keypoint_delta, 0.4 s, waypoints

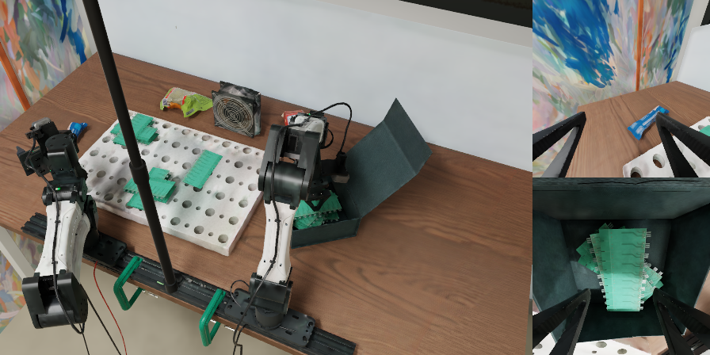R 128 971 802, 13 99 -3, 22 -6 -97, 82. L -574 843 869, -71 6 70, 70 6 71, 91. Camera 1050, 1 75 67, 100 -1 0

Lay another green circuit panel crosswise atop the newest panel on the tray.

R507516502501502489501498499 L500500500503500503497500497
